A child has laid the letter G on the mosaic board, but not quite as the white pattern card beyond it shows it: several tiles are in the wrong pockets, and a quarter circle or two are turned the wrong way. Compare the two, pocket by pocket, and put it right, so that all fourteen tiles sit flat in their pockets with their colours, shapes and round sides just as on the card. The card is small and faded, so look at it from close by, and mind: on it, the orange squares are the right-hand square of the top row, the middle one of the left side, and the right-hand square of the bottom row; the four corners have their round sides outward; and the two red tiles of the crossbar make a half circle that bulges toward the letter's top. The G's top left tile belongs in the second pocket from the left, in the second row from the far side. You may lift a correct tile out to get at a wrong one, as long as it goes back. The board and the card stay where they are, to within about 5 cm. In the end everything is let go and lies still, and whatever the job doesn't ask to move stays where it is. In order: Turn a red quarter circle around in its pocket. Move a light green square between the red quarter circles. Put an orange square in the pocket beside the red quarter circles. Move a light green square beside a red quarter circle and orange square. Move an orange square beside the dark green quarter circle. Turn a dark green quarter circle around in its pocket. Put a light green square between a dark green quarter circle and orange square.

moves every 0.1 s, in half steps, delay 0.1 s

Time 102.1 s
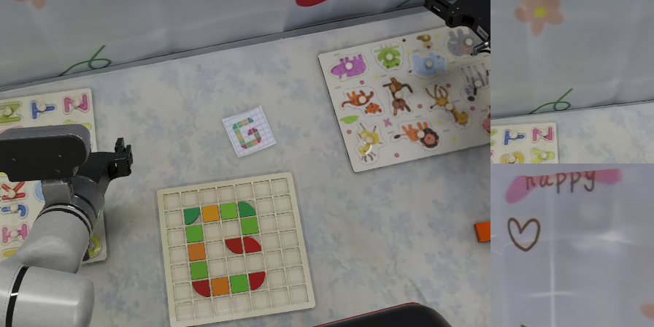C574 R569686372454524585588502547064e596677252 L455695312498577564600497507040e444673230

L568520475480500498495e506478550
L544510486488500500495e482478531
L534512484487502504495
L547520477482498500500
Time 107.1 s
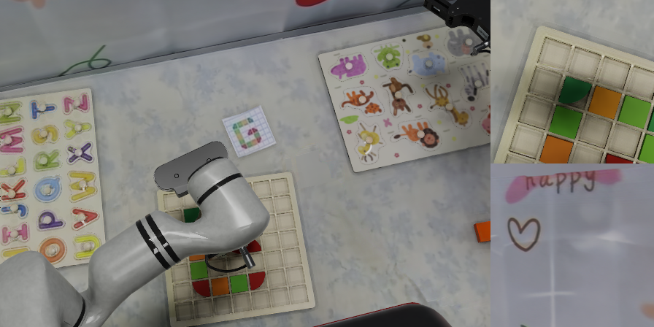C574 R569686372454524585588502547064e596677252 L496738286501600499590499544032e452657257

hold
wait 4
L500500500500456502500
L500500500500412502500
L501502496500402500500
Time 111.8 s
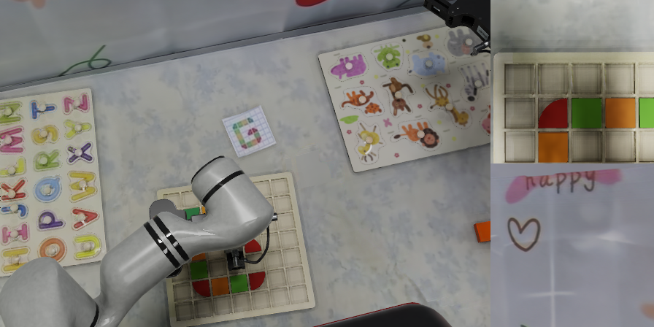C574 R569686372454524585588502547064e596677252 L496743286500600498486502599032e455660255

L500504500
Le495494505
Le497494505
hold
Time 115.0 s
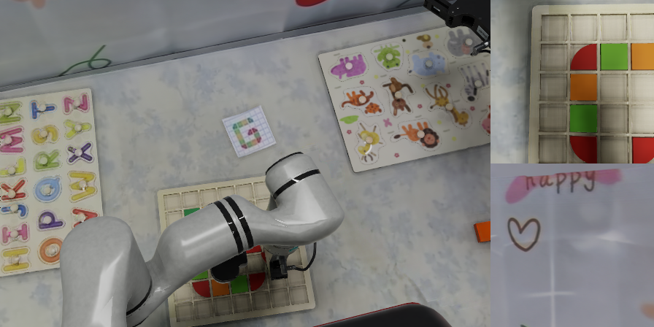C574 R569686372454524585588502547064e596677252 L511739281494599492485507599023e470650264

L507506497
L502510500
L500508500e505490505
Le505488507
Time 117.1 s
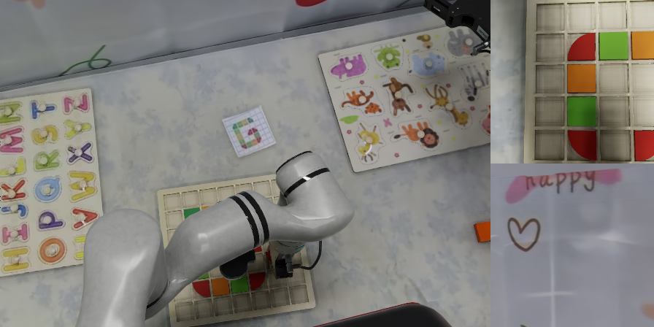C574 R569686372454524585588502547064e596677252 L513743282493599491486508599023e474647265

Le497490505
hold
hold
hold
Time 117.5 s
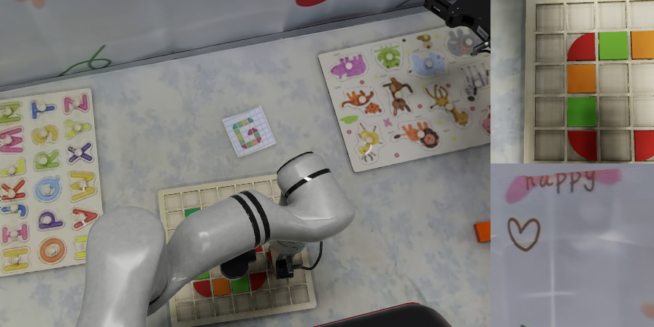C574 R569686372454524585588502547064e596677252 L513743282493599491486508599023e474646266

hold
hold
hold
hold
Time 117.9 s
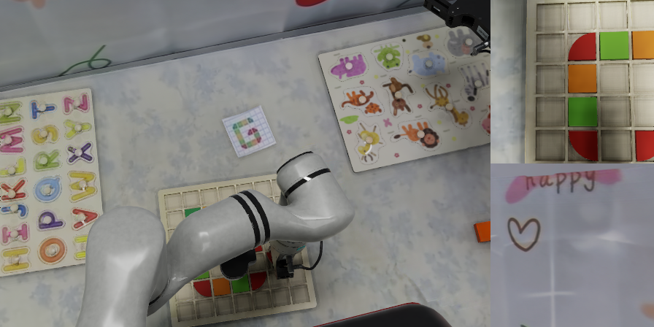C574 R569686372454524585588502547064e596677252 L513743281493599491486508599023e474646266

hold
L498500500502500500508
L498498500502500500508
L500494500500500500505
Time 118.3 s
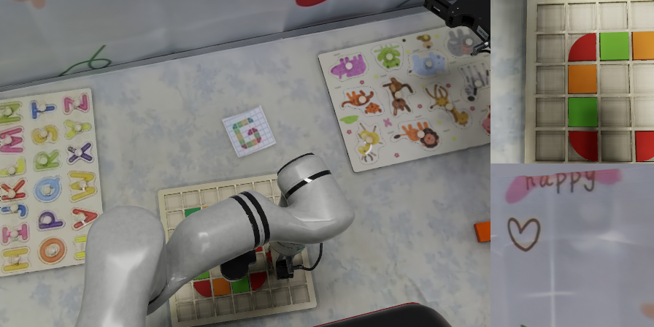C574 R569686372454524585588502547064e596677252 L513743281493599491486508599027e474646266

L500492500
L502482500510500492500
L504474501522500484500
L493486503513540488500e445484507
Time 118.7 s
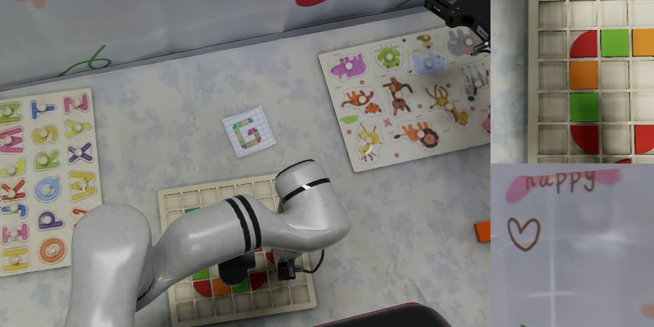C574 R569686372454524585588502547064e596677252 L514740281497600496486503599030e470645267

L493496505503582496500e482480509
L499498506502592498500
L502498500500592498500
L500498498500592500500
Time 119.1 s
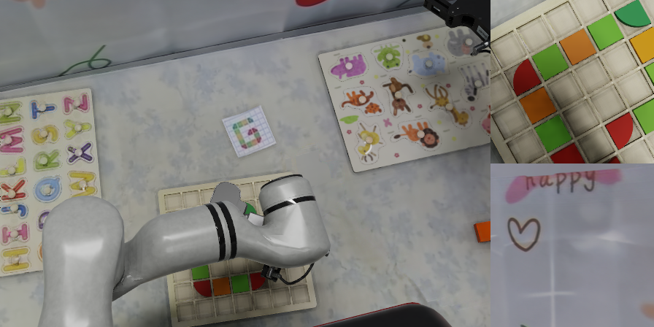C574 R569686372454524585588502547064e596677252 L513739282500600500534500594030e464643268

L500498500500592500500
L500498498500592500500
L500498500502590500500
L500496498502558498500
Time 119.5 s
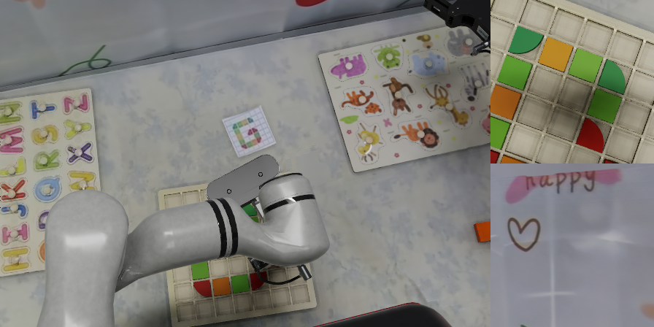C574 R569686372454524585588502547064e596677252 L513739282500600500591500541030e465640269

L503494496500528498500
L501502496500518498500
L501510496501518496500
L499514496500510498500
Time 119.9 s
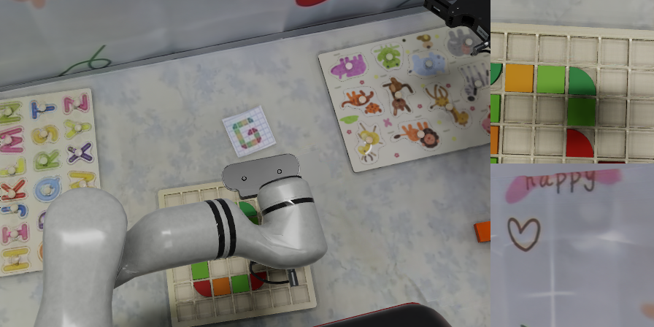C574 R569686372454524585588502547064e596677252 L513739282502600501599498517030e464639269

L498514498
L501508496
L503504495
L501502496
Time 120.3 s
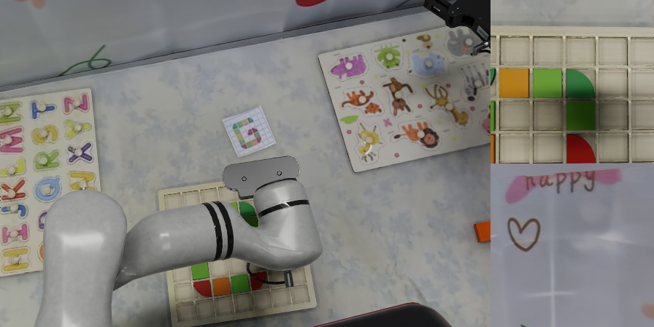C574 R569686372454524585588502547064e596677252 L513741282502600501599498515030e464640269

L501500496
L501500496
L501500496
hold
hold
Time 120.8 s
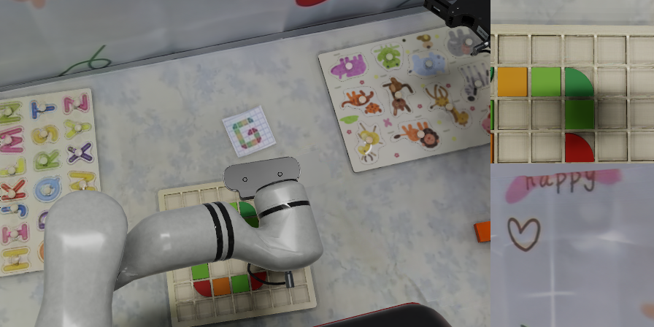C574 R569686372454524585588502547064e596677252 L513741282502600501599498515030e464640269

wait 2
L500506500
L500512500
L500512498
L502508498
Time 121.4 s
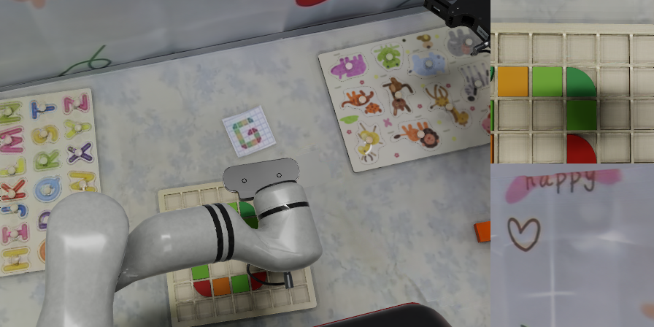C574 R569686372454524585588502547064e596677252 L513742282502600501599498515030e464640269

L502504500
hold
L500502500500500500495
L498504500500500500495
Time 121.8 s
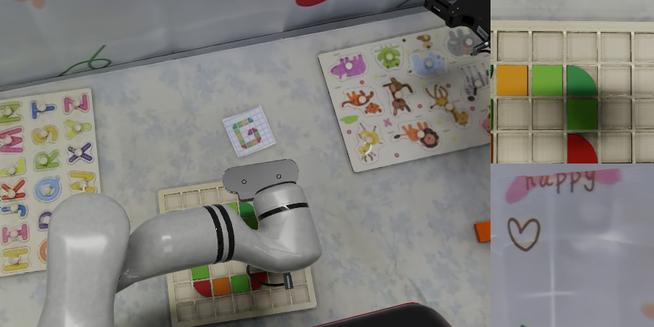C574 R569686372454524585588502547064e596677252 L513743281502600500599498515029e464641268

L500504500500500502495
L502502500499500504495
L502502500500502502495
L502502500500502500495
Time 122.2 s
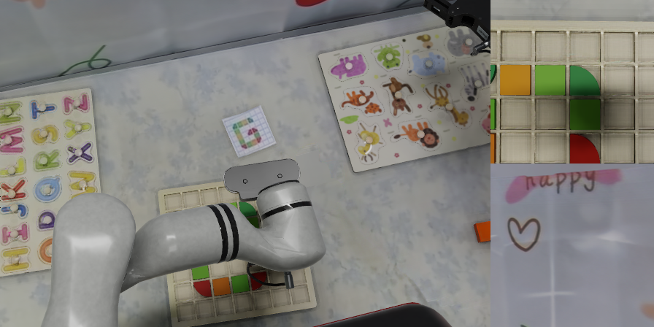C574 R569686372454524585588502547064e596677252 L512743281500600500599500515024e465641268

hold
L502502500500500500508
L502496500
L502488500
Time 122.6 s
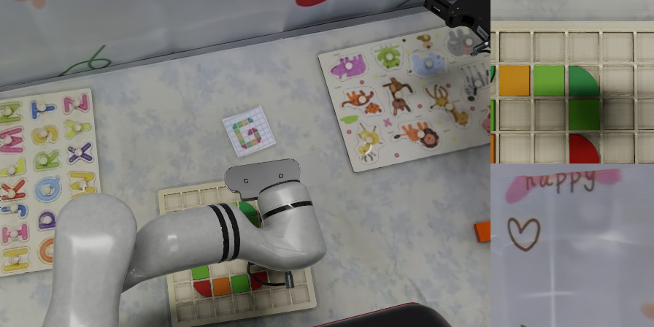C574 R569686372454524585588502547064e596677252 L512743281500600500599500515023e466641269

L502478500
L502472502
L502482502500540498500
L502492502500582500500
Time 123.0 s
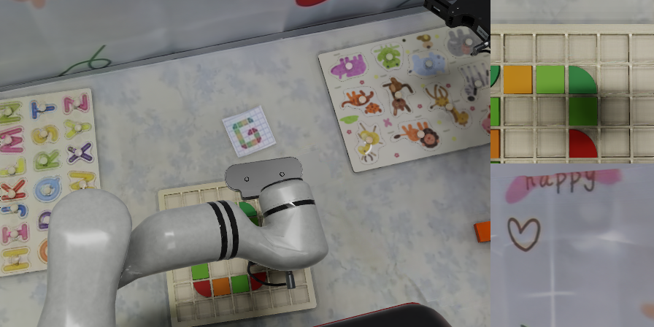C574 R569686372454524585588502547064e596677252 L512740281500600500600500508023e465639269

L502498502500592500500
L502498502500592500500
L499498504502592500500
L501498504502592498500
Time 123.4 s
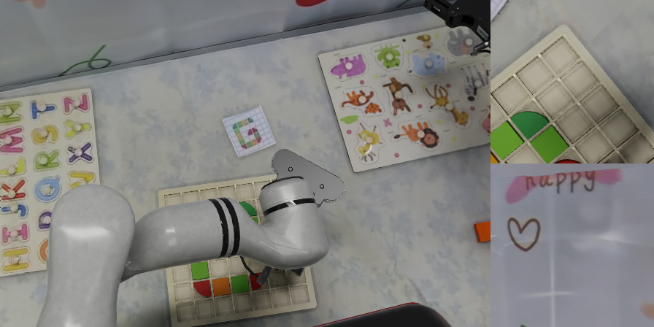C574 R569686372454524585588502547064e596677252 L512739281500600500582500442023e466637270

L502498502500592498500
L502498502500592500500
L473494511503556507500e488500500
L451492519506522509500e474500499
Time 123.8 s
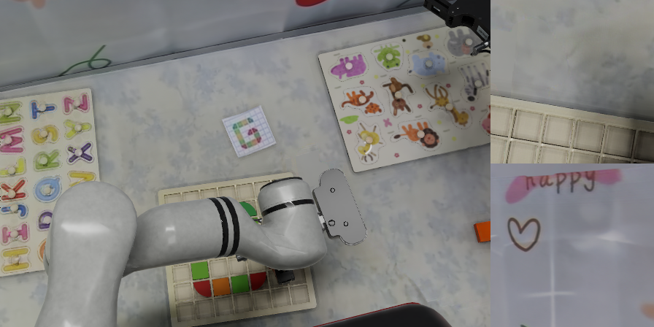C574 R569686372454524585588502547064e596677252 L512739281499600500529500404023e465635270

L449492518505510507500
L460498515503508505500
L465504513505508507500
L471504511503506505500
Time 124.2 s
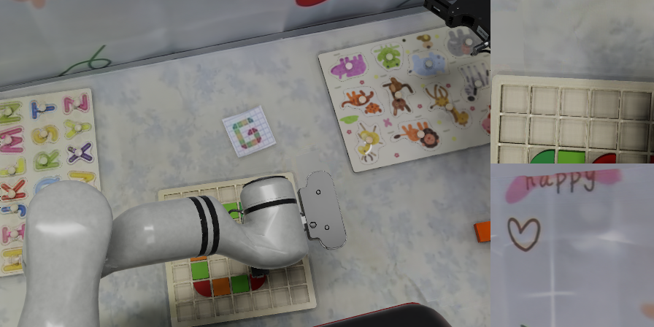C574 R569686372454524585588502547064e596677252 L502738285494600504520505402023e461635270

L480504508502506502500
L482502509504504503500e485514493
L485502505e487518493
L487504502502504502500
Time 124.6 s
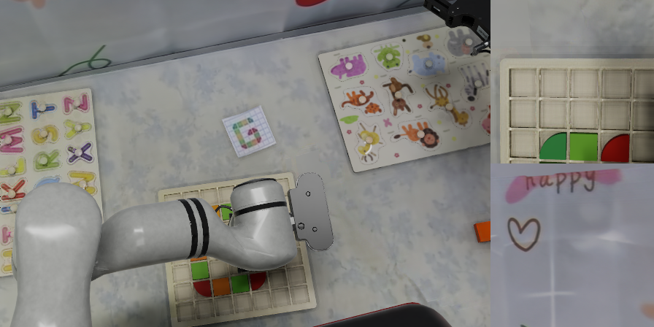C574 R569686372454524585588502547064e596677252 L498739286492599506516508402023e458635270

L491502502
L495506503
L500512502
L502508500
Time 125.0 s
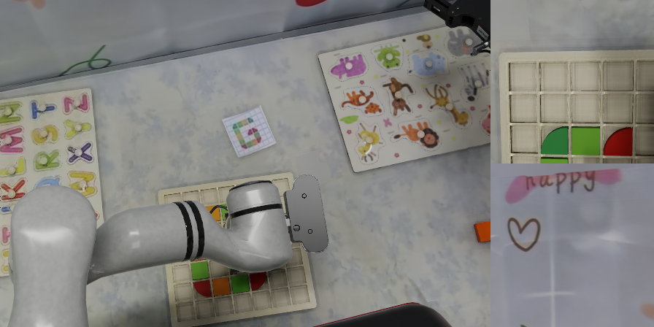C574 R569686372454524585588502547064e596677252 L496740287491599507514508401023e457637269

L502504498e499512496
Le497510495
hold
hold
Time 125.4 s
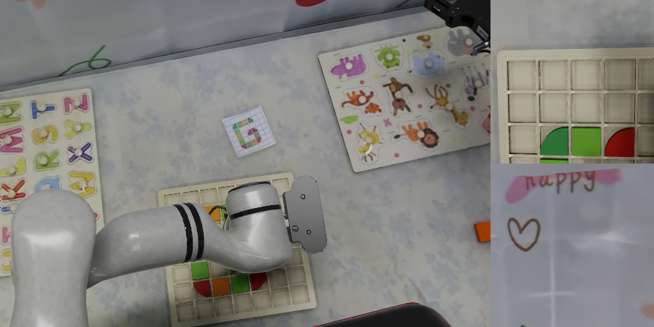C574 R569686372454524585588502547064e596677252 L496741287491599507514508401023e457638269

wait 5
L500504500
L500510498
L500510498
L498506498
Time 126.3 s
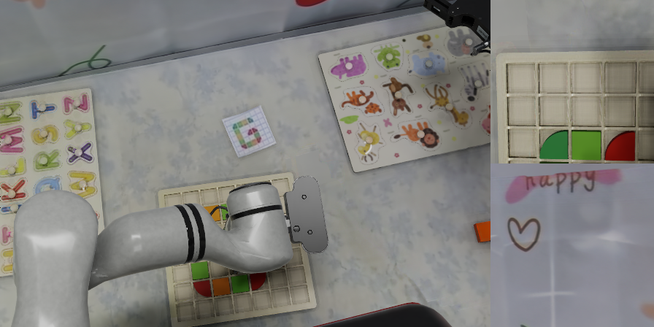C574 R569686372454524585588502547064e596677252 L497742287491599507514508401023e457639268

L500504498
L501502494
L503502496
L502502498e501514496
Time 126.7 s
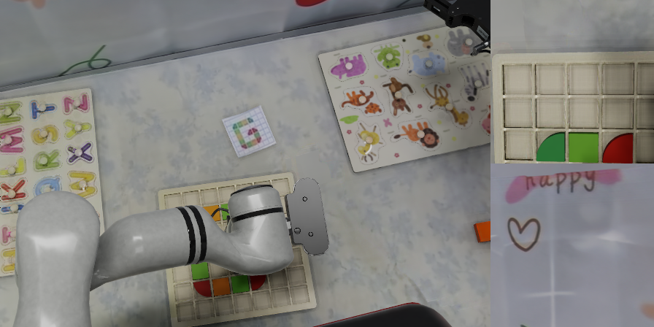C574 R569686372454524585588502547064e596677252 L497742286491599507514508401023e458640268

Le499514494
L500504498
hold
hold
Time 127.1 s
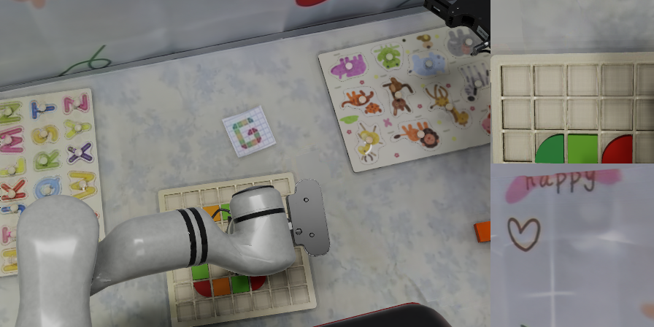C574 R569686372454524585588502547064e596677252 L497743286491599507514508401023e458641268

hold
hold
L500500500500498500514
L500498500500500500507
L500494498
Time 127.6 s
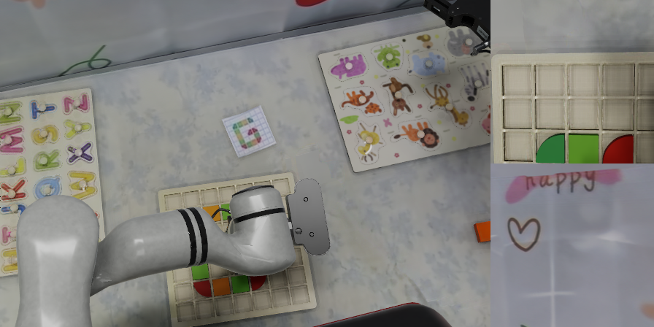C574 R569686372454524585588502547064e596677252 L497743286491599507514509401029e457641268

L501492496
L498484502492498490500
L500474502484498478500
L496480481493496486500
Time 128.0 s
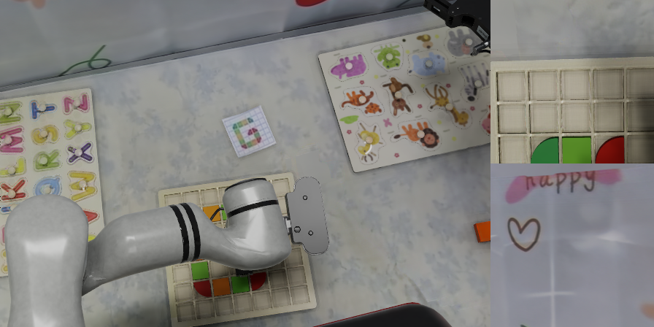C574 R569686372454524585588502547064e596677252 L498740285496600503513503401031e455640267

L498490461
L503496456
L497500473
L497504475
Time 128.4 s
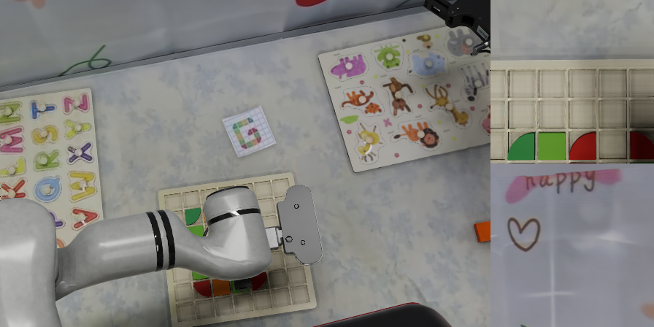C574 R569686372454524585588502547064e596677252 L499738279501600501515501401031e450640266

L498506477502500502500
L500506480
L502506482
L499504484
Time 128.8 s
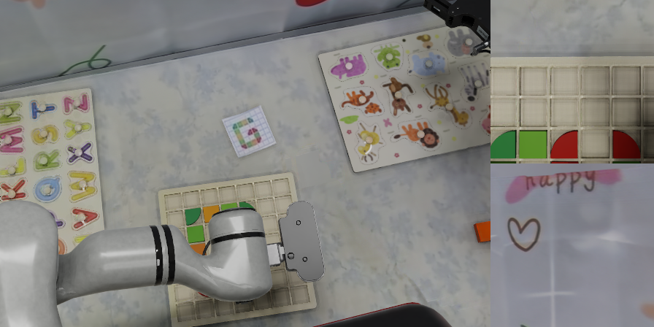C574 R569686372454524585588502547064e596677252 L499739274500600502515502401031e450641266

L498504487e495514493
L497508493e496516491
L500512498
L500508500
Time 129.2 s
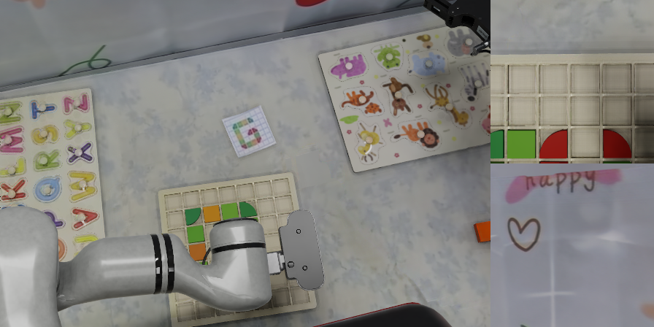C574 R569686372454524585588502547064e596677252 L499740272500600502515502401031e449643265

hold
hold
hold
L498506500
L500512500
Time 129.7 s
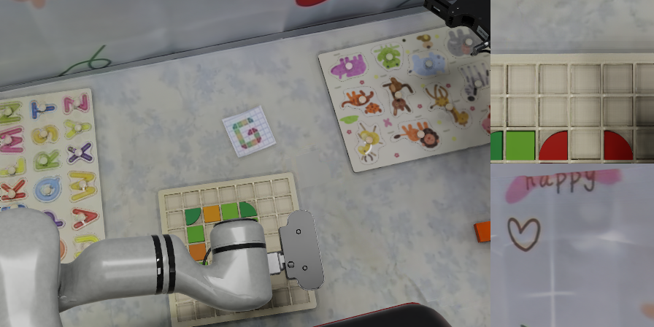C574 R569686372454524585588502547064e596677252 L499741272500600502515502401031e449644265

L500512500
L500508500
L500504500
L500502500
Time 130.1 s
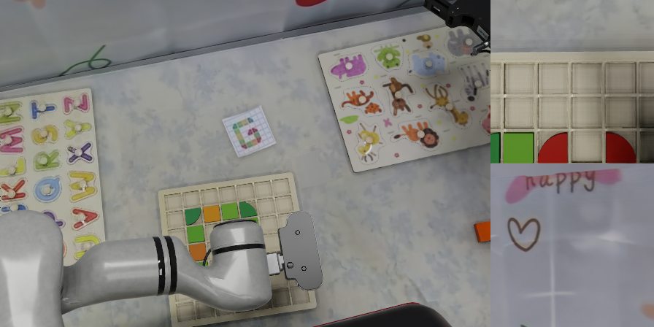C574 R569686372454524585588502547064e596677252 L499743272500600502515502401031e450645264

L501502496502500500495
L501502494502500500495e495512493
L501502496498500500495e495512493
L500502498494500499495
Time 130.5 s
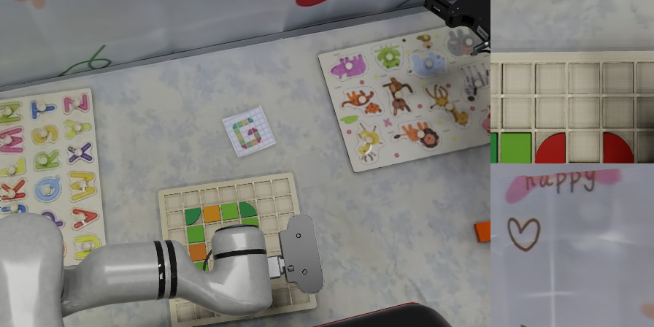C574 R569686372454524585588502547064e596677252 L499743272499600502514502401026e450646264

L500502500496500499495
L500502500500498500495
L500502498500498500495
L500502498500500500508
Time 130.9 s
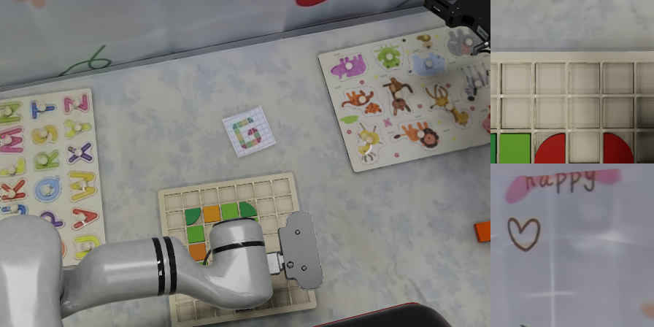C574 R569686372454524585588502547064e596677252 L499743272500600500515500401024e449646263

hold
L500494498
L500488498
L498478500
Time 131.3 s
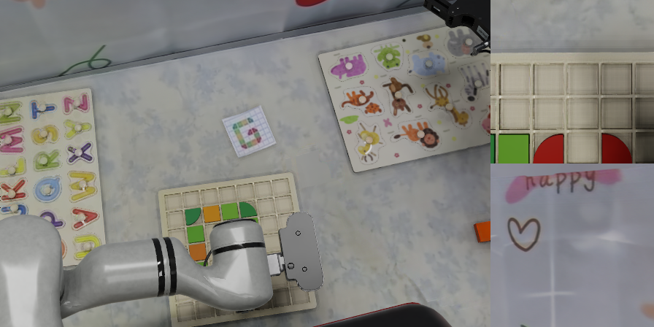C574 R569686372454524585588502547064e596677252 L499743271500600500515500401024e449646263

L497472504
L497482505500460500500
L499494504500418500500
L498500500500406500500
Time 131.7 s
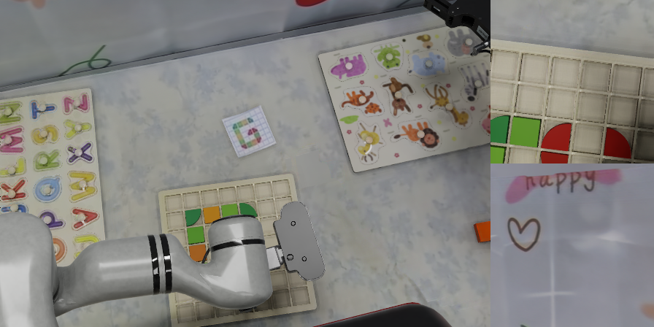C574 R569686372454524585588502547064e596677252 L499739272500600500536500407024e448645263

L500500498500408500500
L500500498500408500500
L502500498500408498500e502544472
L500500498498408500500e504544470
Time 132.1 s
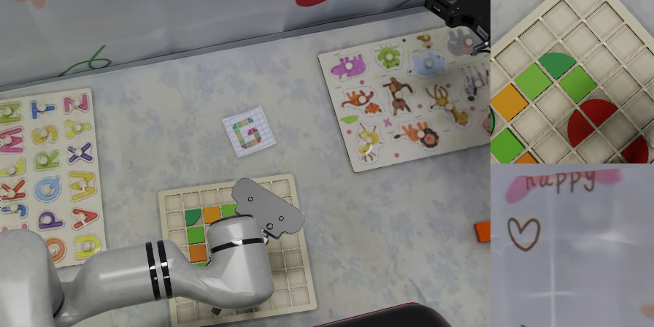C574 R569686372454524585588502547064e596677252 L499739272500600501588500453024e448651260

L501500496498406500500
L514496513503440495500
L523492527508476491500
L521492527507488493500
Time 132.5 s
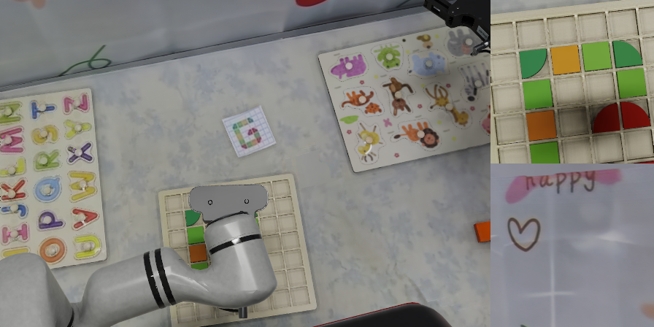C574 R569686372454524585588502547064e596677252 L500739274502600502600498504024e449658256

L516498520505492495500
L516504520505492495500
L515504519505492495500
L511504515505492497500e498490508
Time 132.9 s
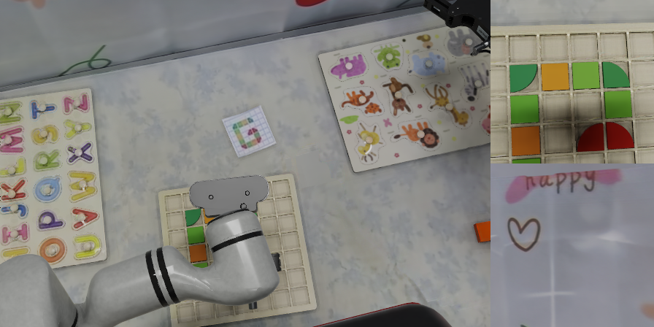C574 R569686372454524585588502547064e596677252 L503739278505600506599494510024e450658255

L510504512505494497500e498486510
L505502513504496499500
L500506508
L501510504
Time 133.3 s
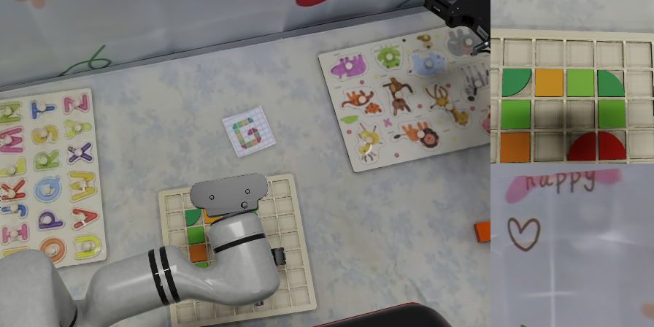C574 R569686372454524585588502547064e596677252 L505740280507599509599492514024e450657256

L502508500
hold
hold
hold
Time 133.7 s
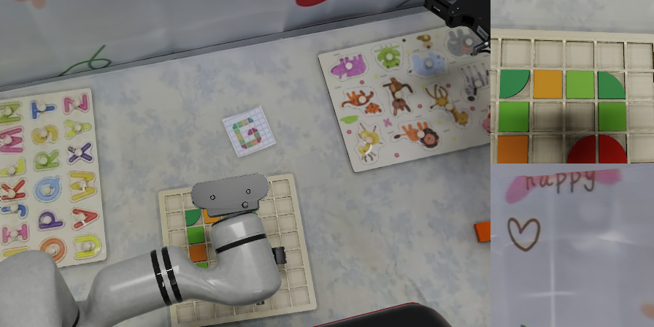C574 R569686372454524585588502547064e596677252 L505741280507599510599492515024e450657256

L500506498498502500500
L501510496
L499508496
L500506498
L496502497
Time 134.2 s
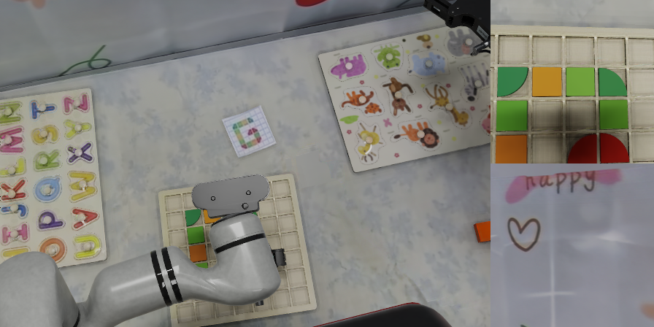C574 R569686372454524585588502547064e596677252 L506742280507599509599492514024e450658256

L495500495e491488506
L497500495e490486508
L498498500
L500500500
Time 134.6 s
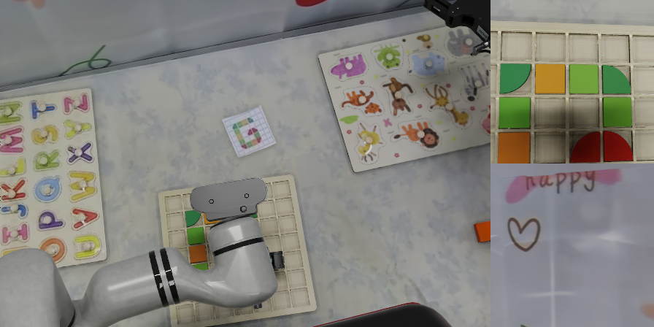C574 R569686372454524585588502547064e596677252 L505743279507599509599492514024e450657257

hold
hold
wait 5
L500500500500500500514
L500498500500500500506
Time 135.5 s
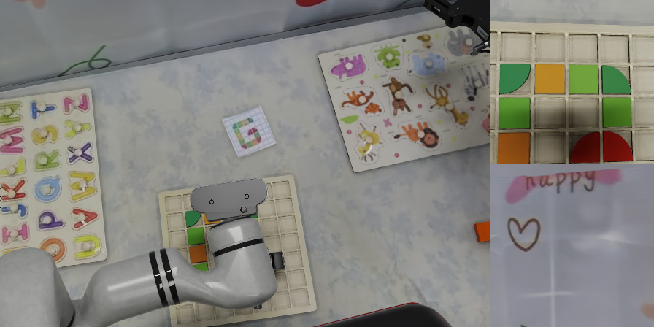C574 R569686372454524585588502547064e596677252 L505743279507599509599492514026e449656257

L498494500
L496492501
L500482500491500506500
L500474500481500515500
